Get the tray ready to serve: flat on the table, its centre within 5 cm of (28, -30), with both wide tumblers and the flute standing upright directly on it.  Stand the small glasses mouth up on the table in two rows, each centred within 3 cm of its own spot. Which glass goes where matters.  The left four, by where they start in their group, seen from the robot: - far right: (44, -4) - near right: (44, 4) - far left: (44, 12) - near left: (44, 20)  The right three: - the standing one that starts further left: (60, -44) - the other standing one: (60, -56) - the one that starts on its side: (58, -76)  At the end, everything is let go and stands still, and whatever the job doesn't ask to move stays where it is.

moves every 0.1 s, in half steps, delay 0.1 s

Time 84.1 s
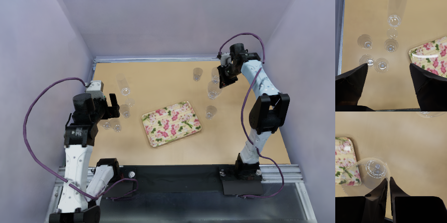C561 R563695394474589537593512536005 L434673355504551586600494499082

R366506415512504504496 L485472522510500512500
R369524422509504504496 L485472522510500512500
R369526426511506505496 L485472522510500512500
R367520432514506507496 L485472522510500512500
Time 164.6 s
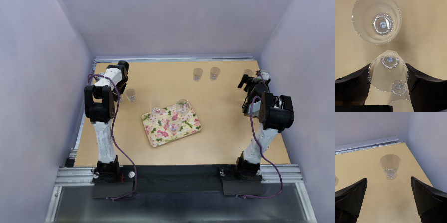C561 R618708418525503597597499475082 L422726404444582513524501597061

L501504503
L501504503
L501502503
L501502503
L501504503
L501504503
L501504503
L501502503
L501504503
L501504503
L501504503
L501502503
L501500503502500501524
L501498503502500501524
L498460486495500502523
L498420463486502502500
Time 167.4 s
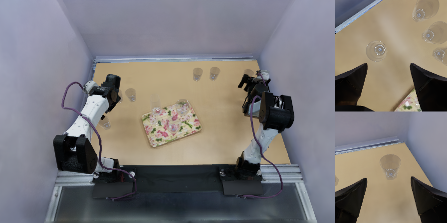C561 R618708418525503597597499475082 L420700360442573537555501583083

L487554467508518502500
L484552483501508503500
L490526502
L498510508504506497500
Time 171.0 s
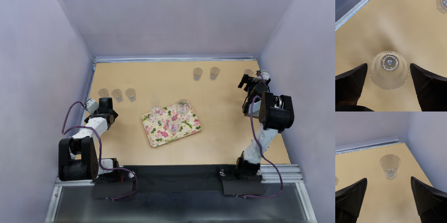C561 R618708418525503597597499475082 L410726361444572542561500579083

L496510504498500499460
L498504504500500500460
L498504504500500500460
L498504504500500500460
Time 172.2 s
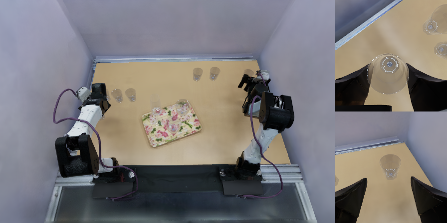C561 R618708418525503597597499475082 L403707372440572535550500586061

L406476603489440504490
L406486614497442505490
L405494625505442507490
L417534608509452509490
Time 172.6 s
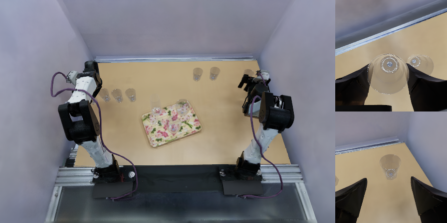C561 R618708418525503597597499475082 L389706394434573518527501596061

L430570592512462508490
L458588544504476506490
L473580522504484506490
L480548513507490508490
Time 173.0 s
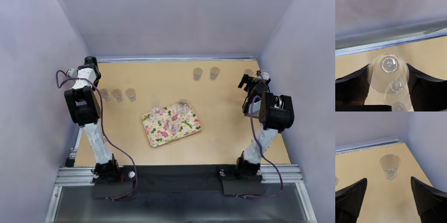C561 R618708418525503597597499475082 L383721404432573509515502599061

L484532505506492510490
L487526498501494507490
L489522495499494506490
L489516495497494505490
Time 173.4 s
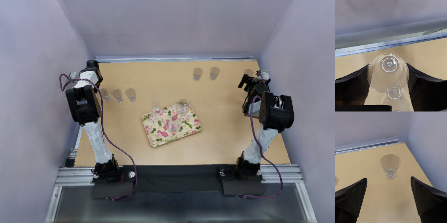C561 R618708418525503597597499475082 L383724405432573511515499599061

L490514493497494505490
L489510495497494505490
L489508495497494505490
L489508495497494505490
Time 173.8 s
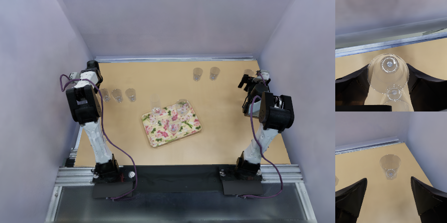C561 R618708418525503597597499475082 L383725405432573511515499599061

L489508495497494505490
L489508495497494505490
L489508495497494505490
L491506496497494505490
L491500496500496504490
L495496497
L496496498
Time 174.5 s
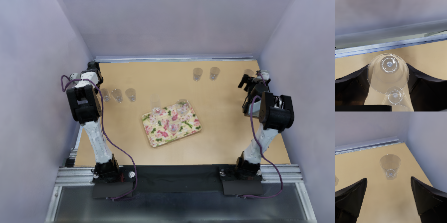C561 R618708418525503597597499475082 L382727405431572509514501599061

L496496498
L496496498
L496496498
L496496498
L496496498
L496496498
L496496498
L498498499
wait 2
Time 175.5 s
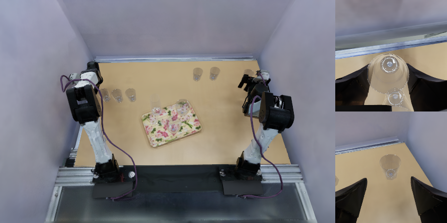C561 R618708418525503597597499475082 L381727405430571509513501599061

hold
L503498499500500500523
L503498499500500500523
L503498499500500500522
hold
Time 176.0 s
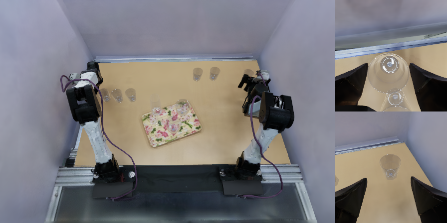C561 R618708418525503597597499475082 L381727405430571508513501599083

hold
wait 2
L521468484492500498500
L538438468486498497500
L556398463486498497500
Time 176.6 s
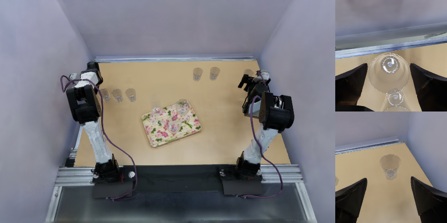C561 R618708418525503597597499475082 L382727402431572505511504599083

L568356471491498500500
L567342486501500503500
L559348489505500503500
L538390495508500502500
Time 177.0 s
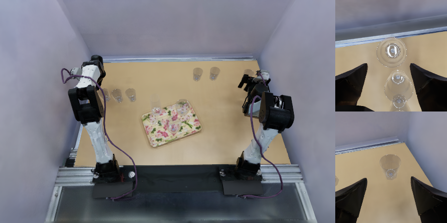C561 R618708418525503597597499475082 L391710403430572506512504599083

L521430502506500501500
L511458501
L508468502
L507474499
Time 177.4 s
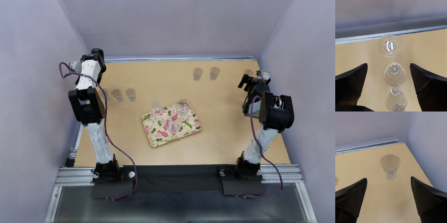C561 R618708418525503597597499475082 L393703403430571507511501599083

L508478497
L507480499
L507480499
L509478500
L507480499
L507480499
L507478499
L509478500
L507478499
L509478500
L509478500
L507478499
L506478501
L508480502
L509480500
L508478502
L506478501
L508478502
L508480502
L508478502
L508478502
L508478502
L508478502
L508478502
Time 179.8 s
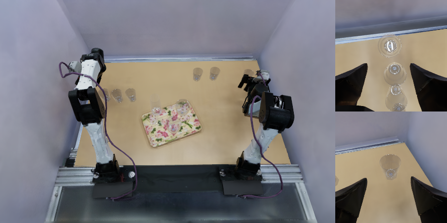C561 R618708418525503597597499475082 L393703403430571506511502599083

L506482501
L505486498
L505486498
L505488498
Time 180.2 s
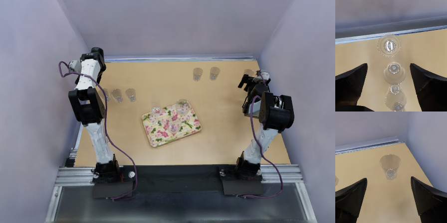C561 R618708418525503597597499475082 L393702403430571507511501599083

L505488498
L505486498
L505488498
L505488498
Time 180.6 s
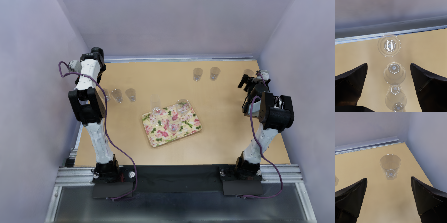C561 R618708418525503597597499475082 L393702403430571507511501599083

done
